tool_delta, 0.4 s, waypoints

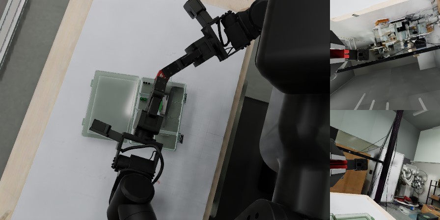R 8 899 306, -82 -9 -56, -21 97 16, 14. L -13 900 275, 29 -9 95, 21 -97 -15, 14. Camera 1103, 0 97 23, 100 0 0

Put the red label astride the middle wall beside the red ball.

R500500500500500500497 L500500500500500500494
